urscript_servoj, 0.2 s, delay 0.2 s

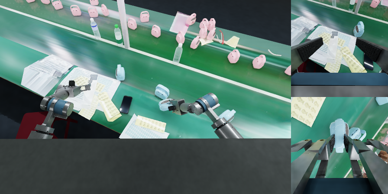R joints 115 -77 -125 -77 18 63 -77, 463 -164 155, 46 16 -87, 83 27 49, 23. L joints -80 -89 104 -107 15 52 -19, 563 409 263, 72 2 -69, 3 -100 -1, 93. Torso joints 237. Base. Camera 55 0 1015, 48 0 -88, 0 -100 0
servoj([2.0082, -1.3482, -2.1857, -1.3473, 0.3171, 1.1017, -1.3430]) # right
rq_move(192) # right
servoj([-1.3949, -1.5528, 1.8072, -1.8649, 0.2668, 0.9122, -0.3249]) # left
rq_move(1) # left
set_torso([0.237])
set_base([0.000, 0.000, 0.0000])

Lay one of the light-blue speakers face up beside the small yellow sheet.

servoj([1.8406, -1.2141, -2.3401, -1.2566, 0.3476, 0.3522, -1.4297]) # right
rq_move(255) # right
set_base([0.000, 0.000, -0.0027])
